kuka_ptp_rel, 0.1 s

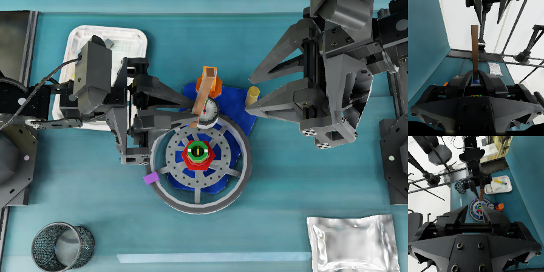R joints 0 -19 5 2 53 11, 0 -54 394, 0 77 -64, 98 -14 -16, 37. L joints 2 -17 44 0 -16 -6, 20 28 283, 4 -98 -19, -99 -6 10, 13. Camera -163 5 775, 28 1 -96, 0 -100 -1

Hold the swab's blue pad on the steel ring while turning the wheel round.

R: PTP_REL {A1 -0.06, A2 0.26, A3 0.21, A4 0.25, A5 -1.50, A6 -1.83}
R: GRIP(36.4)
L: PTP_REL {A1 -0.39, A2 0.65, A3 -0.24, A4 0.04, A5 -1.71, A6 0.48}
L: GRIP(0.0)
